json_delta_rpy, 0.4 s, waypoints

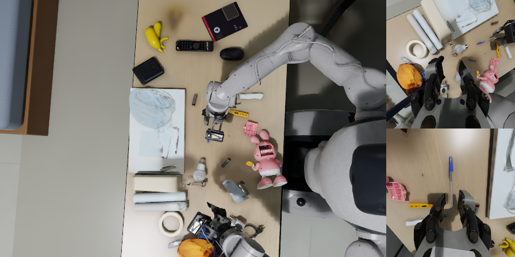R 445 -171 60, 6 34 -94, 99 -16 0, 29. L 466 164 235, 47 -42 -78, -49 -86 17, 33. Camera 531 -62 1486, 0 -5 -100, -100 -3 1

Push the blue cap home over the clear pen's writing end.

{"right": {"position": {"x": -2.4, "y": -5.5, "z": -50.1}, "rotation": {"roll": -0.9, "pitch": 0.1, "yaw": 0.3}, "grip": 0.25}, "left": {"position": {"x": -0.2, "y": 0.1, "z": -0.2}, "rotation": {"roll": 0.1, "pitch": 0.0, "yaw": 0.1}, "grip": 0.26}}
